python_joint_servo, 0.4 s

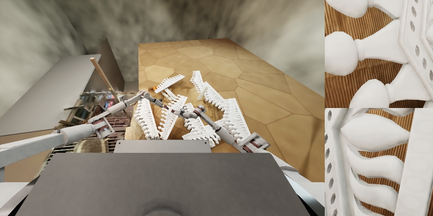R joints 128 -70 -138 -90 27 68 68, 591 -124 190, 55 26 -79, -23 -87 -44, 78. L joints -126 -90 146 -64 -51 55 -8, 656 -29 193, 11 -60 -79, -58 -69 43, 78. Torso joints 11. Base. Camera 114 -1 948, 59 0 -81, 0 -100 0
right.servo_j([2.242, -1.229, -2.402, -1.576, 0.478, 1.192, 1.190])
right.gripper.move(0.078)
left.servo_j([-2.196, -1.578, 2.555, -1.124, -0.887, 0.967, -0.135])
left.gripper.move(0.078)
torso.move(0.011)
base.move(0.000, 0.000, 0.000)

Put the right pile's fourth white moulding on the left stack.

right.servo_j([2.241, -1.227, -2.402, -1.577, 0.480, 1.185, 1.189])
left.servo_j([-2.196, -1.579, 2.553, -1.121, -0.891, 0.968, -0.131])
base.move(0.006, 0.008, 0.030)
